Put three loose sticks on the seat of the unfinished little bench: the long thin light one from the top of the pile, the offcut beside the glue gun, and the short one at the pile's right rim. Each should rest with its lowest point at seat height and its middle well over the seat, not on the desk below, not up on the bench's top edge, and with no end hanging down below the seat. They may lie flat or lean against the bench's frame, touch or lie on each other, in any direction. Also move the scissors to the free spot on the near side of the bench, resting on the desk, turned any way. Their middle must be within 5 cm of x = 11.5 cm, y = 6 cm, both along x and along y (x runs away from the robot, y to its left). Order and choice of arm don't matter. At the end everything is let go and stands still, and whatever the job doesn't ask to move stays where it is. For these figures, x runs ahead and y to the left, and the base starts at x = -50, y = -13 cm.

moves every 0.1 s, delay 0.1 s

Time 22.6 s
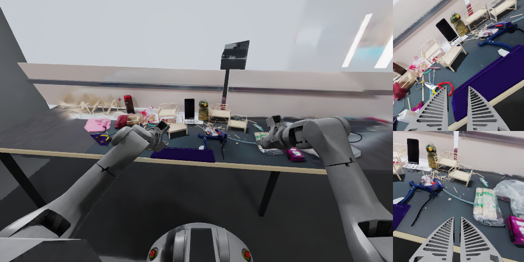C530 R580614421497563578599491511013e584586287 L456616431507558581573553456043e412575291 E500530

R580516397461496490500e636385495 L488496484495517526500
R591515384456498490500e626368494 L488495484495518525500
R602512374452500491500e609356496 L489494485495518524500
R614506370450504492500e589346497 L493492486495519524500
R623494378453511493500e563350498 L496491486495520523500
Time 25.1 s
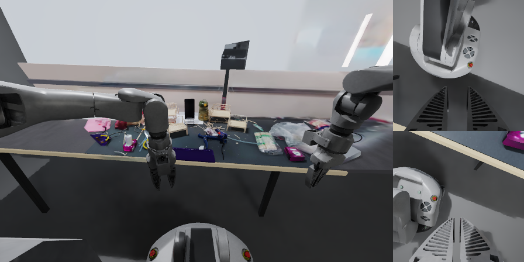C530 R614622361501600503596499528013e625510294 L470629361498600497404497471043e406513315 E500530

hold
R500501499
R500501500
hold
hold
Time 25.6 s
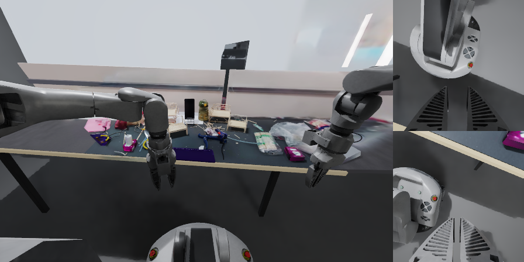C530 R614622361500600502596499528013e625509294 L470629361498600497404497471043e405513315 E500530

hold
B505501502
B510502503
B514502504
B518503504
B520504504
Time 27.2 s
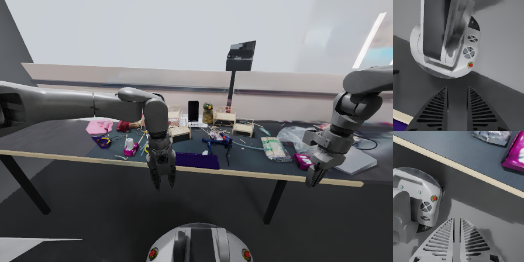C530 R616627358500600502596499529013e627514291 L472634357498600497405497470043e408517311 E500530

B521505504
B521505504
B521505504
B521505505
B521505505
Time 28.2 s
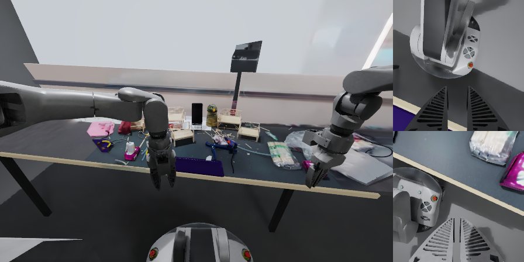C530 R614627358500600502596499528013e625513292 L470633359498600497404497471043e406517313 E500530

B521505505
B521505505
B521505505
B521505505
B521505504
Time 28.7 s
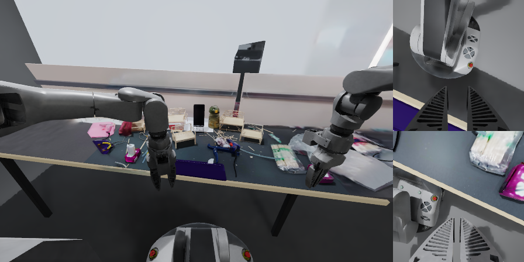C530 R616623362500600502596499528013e627510296 L472630363498600497404497471043e407513318 E500530

B521504504
B521504504
B521504505
B521505505
B521505505
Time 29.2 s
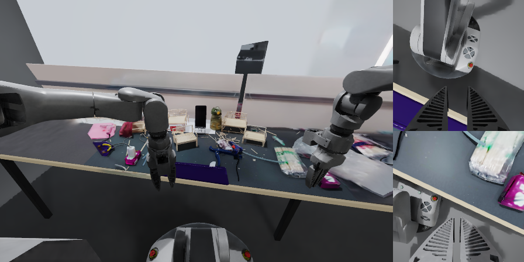C530 R619626362500600502596499529013e630513295 L475633361498600497405497470043e411516315 E500530

B521505505
B521505505
B521505504
B521505504
B521504504
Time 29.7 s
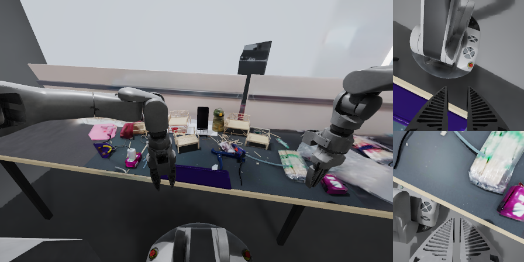C530 R620624358500600502596499527013e631511291 L476631359498600497404497471043e411514314 E500530

B521504505
B521504505
B521505505
B521505505
B521505505
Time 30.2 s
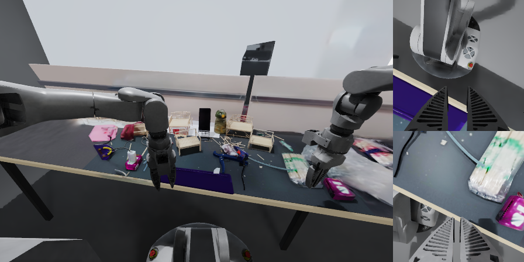C531 R612631364500600502596499529013e624518297 L467638362498600497405497469043e404521315 E500530

B521505505
B521504504
B521504504
B521504504
B521505505
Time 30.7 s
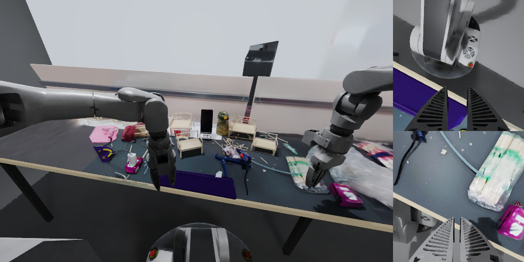C530 R619626359500600502596499527013e629512293 L475633360498600497404497471043e410516315 E500530

B521505505
B521505505
B521505505
B521505505
B521504505
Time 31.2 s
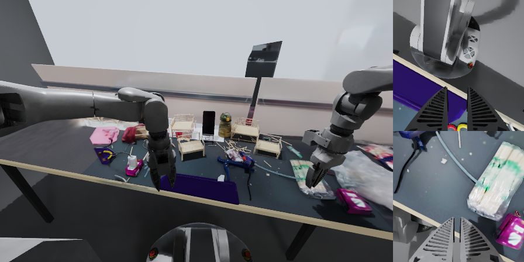C530 R619625363500600502596499527013e629511296 L475631364498600497404497471043e410515319 E500530

B521504504
B521504504
B521505504
B521505505
B521505505
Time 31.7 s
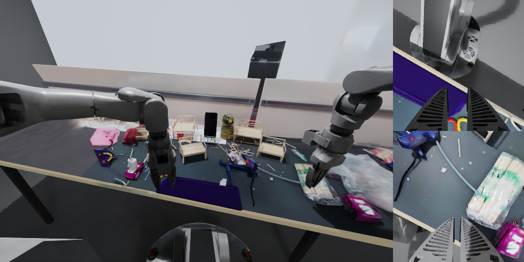C531 R613626357500600502596499527013e623513290 L469633359498600497404497472043e404516314 E500530

B521505505
B521504505
B521504504
B521504504
B521505505
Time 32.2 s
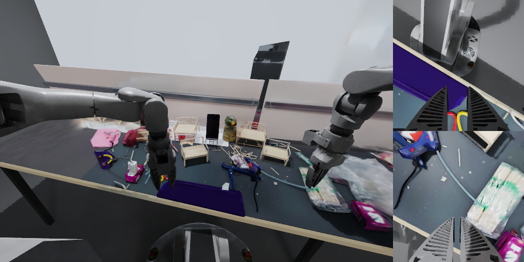C530 R618626364500600502596499528013e629512297 L474632364498600497404497471043e409516318 E500530

B521505505
B521505505
B521505505
B521504504
B521504504
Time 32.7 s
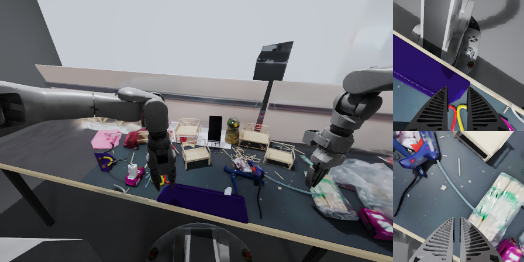C530 R617628361500600502596499528013e628515294 L473635361498600497405497470043e409518315 E500530

B521504504
B521504505
B521505505
B521505505
B521505505
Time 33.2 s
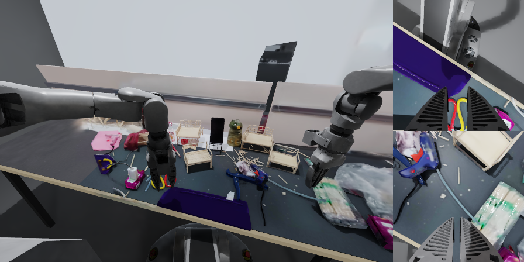C530 R614626359500600502596499528013e625513292 L470633359498600497404497471043e405516314 E500530

B521505505
B521504504
B521504504
B521504505
B521504505
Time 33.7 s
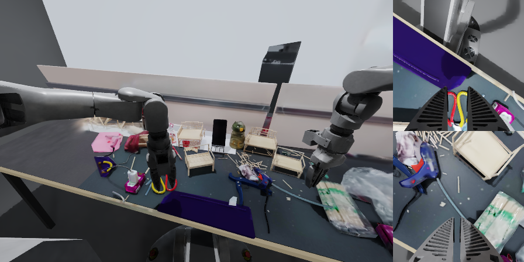C530 R614626360500600502596499528013e625513293 L470633360498600497404497471043e405516315 E500530

B521505505
B521505504
B522505504
B522505505
B522504505
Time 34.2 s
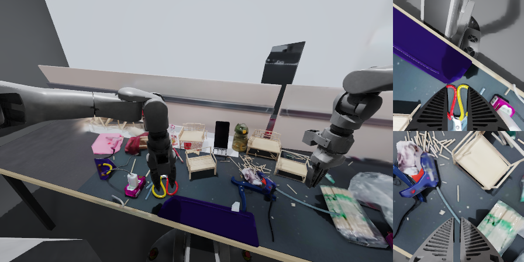C530 R614625357501600502597499526013e623511290 L470632360498600497404497473043e404515316 E500530

B521504505
B521504505
B521504504
B516504503
B511503502
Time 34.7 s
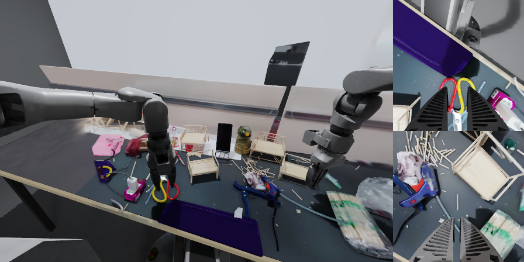C530 R616627359500600502596499529013e627513292 L472633358498600497405497470043e408517312 E500530

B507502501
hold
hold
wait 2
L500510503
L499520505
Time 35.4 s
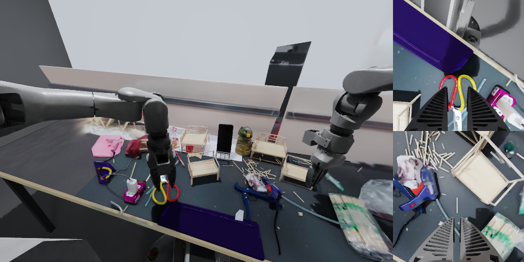C531 R615628358500600502596499527013e626514291 L471635360498600497404497471043e407518314 E500530

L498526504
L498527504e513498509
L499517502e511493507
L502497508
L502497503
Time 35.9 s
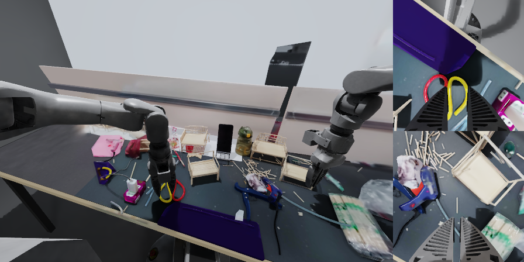C531 R615628358500600502596499527013e626514291 L470644361498600497404497471043e410519317 E500530

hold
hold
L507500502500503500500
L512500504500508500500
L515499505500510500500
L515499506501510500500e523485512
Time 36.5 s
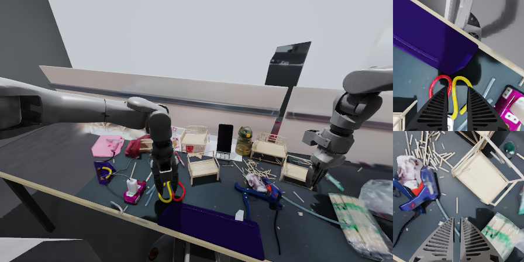C531 R615628358500600502596499527013e626514291 L474644362498600497402497479043e413518318 E500530

L509500505501506500500e517485508
L505493508
L501497503
hold
hold
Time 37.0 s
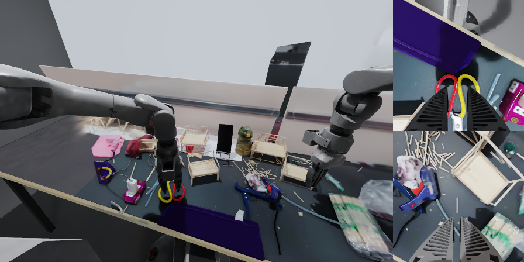C531 R615628358500600502596499527013e626514291 L476644363497600498401497484043e418514321 E500530

hold
L501502500
L501504500
L500505500
L499506500e510492504
L498507500e511490504
L501500506
L500502504
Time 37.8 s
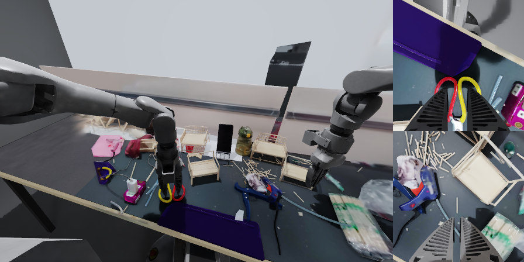C531 R615628358500600502596499527013e626514291 L477647363498600497401497485043e421512321 E500530

L499505501
L498506501e507496503
L498506500e508495503
L501500504
L500502503
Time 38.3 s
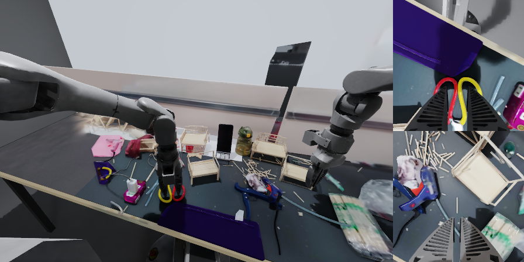C531 R615628358500600502596499527013e626514291 L477648362498600497401497485043e422511322 E500530

L499504502
L498504501
L498506500
L498508500e507499503
L498508500e507499503
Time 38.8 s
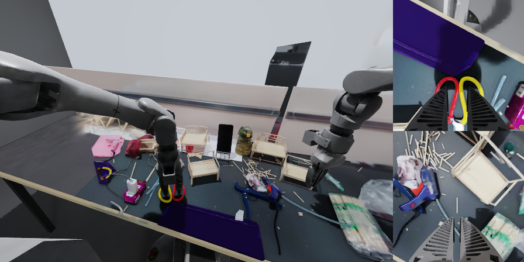C531 R615628358500600502596499527013e626514291 L476651362498600497401497485043e423511322 E500530

L500502504
L499501503
hold
L499501500500500501460
L499501500500500501460
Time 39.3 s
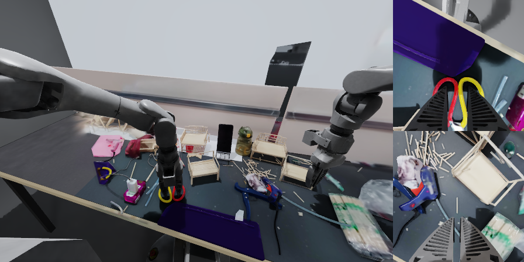C531 R615628358500600502596499527013e626514291 L477651363498600497401497485023e425511323 E500530

L498501501500499501478
L498501500500499501482
L499501500500500500482
L499501499500500500482
L499494499
